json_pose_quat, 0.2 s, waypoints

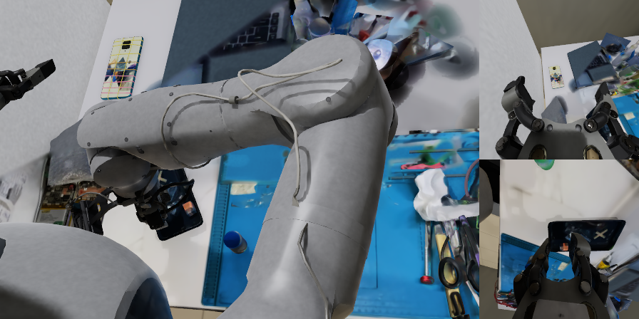R 260 64 61, -10 17 -98, 87 49 0, 37. L 459 260 273, 93 -17 -34, -17 -99 3, 121. Camera 16 -337 820, 40 30 -86, 13 -95 -27
{"right": {"position": [0.260, 0.064, 0.061], "rotation": [0.086, -0.504, -0.858, -0.049], "gripper": 0.037}, "left": {"position": [0.459, 0.260, 0.273], "rotation": [0.059, 0.816, -0.061, 0.572], "gripper": 0.121}}

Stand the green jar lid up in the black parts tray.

{"right": {"position": [0.239, 0.092, 0.063], "rotation": [0.110, -0.503, -0.855, -0.062], "gripper": 0.047}}
